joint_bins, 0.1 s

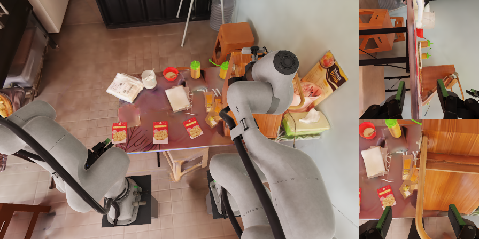R joints -4 -64 -7 -160 -2 125 -6, 344 -325 410, 49 1 -87, 1 -100 0, 86. L joints 50 54 16 -138 -75 80 105, 287 375 7, 73 -68 0, 0 -1 100, 50. Camera -182 -32 1103, 47 -1 -88, -7 -100 -2

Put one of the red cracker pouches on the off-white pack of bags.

128 128 128 128 128 128 128 255 123 129 125 141 139 127 119 149
